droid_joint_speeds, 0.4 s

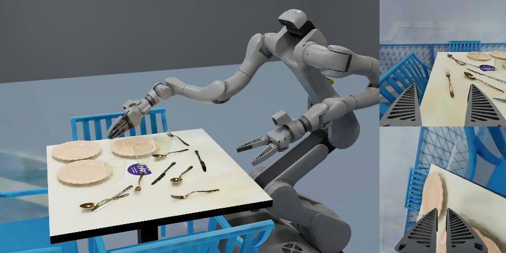R joints -13 4 58 -77 44 -73 -21, 737 -375 52, 83 21 -51, -45 -29 -85, 21. L joints 128 -3 -9 -163 -5 16 -6, 338 260 147, 93 0 -37, -1 -100 -1, 119. Camera 1053 1629 822, -32 -88 -34, -94 34 0

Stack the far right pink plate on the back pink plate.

[0.20, -0.21, 0.12, 0.57, 0.00, 0.19, 0.00, 0.83, 0.00, 0.00, 0.00, 0.00, 0.00, 0.00, 0.00, 0.01]
